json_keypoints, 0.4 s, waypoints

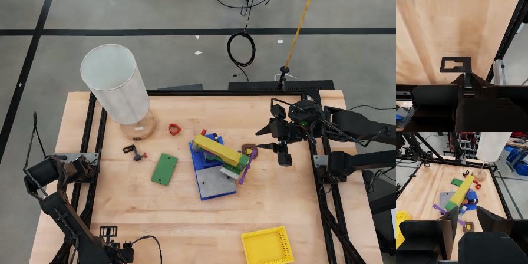R 51 -164 253, 5 77 -64, 99 3 12, 33. L -288 327 54, -3 25 -97, -100 -5 2, 9. Camera -271 15 1049, 40 1 -92, 1 -100 -1
{"right": {"points": [44.8, -256.8, 329.0, 24.7, -165.3, 249.6, 77.0, -163.6, 255.7]}, "left": {"points": [-283.6, 296.5, 170.3, -302.4, 326.0, 54.5, -273.0, 327.6, 53.9]}}

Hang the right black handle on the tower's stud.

{"right": {"points": [120.8, -209.2, 384.3, 101.5, -116.4, 306.0, 148.8, -104.2, 326.9]}, "left": {"points": [-194.2, 277.5, 227.9, -219.6, 256.0, 112.2, -200.3, 260.1, 108.9]}}
